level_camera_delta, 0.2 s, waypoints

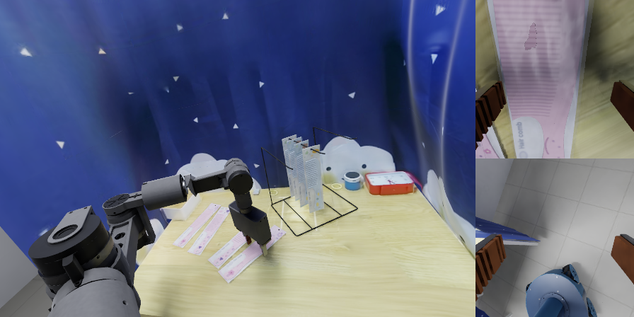R 424 179 -336, 45 83 33, 13 30 -94, 68. L -76 565 552, 0 100 0, 63 0 -78, 68. Base. Head 56 32. Camera 596, -10 40 91, 97 24 0

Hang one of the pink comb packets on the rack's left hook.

R500500500500500500500 L493487509500500500500 B500500500
